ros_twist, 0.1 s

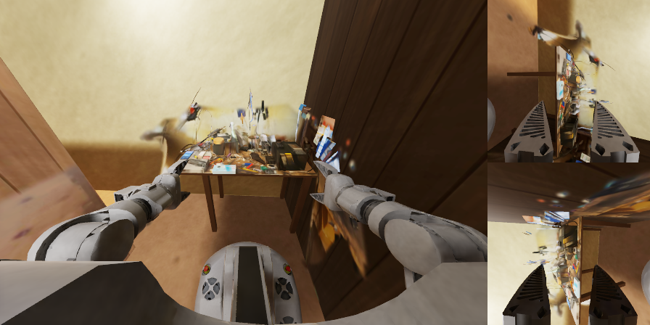R 187 -253 257, 94 0 -35, -35 1 -94, 119. L 189 243 260, 94 -1 -34, 34 -1 94, 119. Base. Camera -236 25 573, 87 0 -50, 0 -100 0

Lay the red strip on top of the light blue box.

right_twist: {linear: {x: 0.000, y: 0.000, z: 0.000}, angular: {x: 0.00, y: 0.00, z: 0.00}}
right_gripper: {position: 0.119}
left_twist: {linear: {x: 0.000, y: 0.000, z: 0.000}, angular: {x: 0.00, y: 0.00, z: 0.00}}
left_gripper: {position: 0.119}
cmd_vel: {linear: {x: 0.009, y: 0.001}, angular: {z: -0.04}}
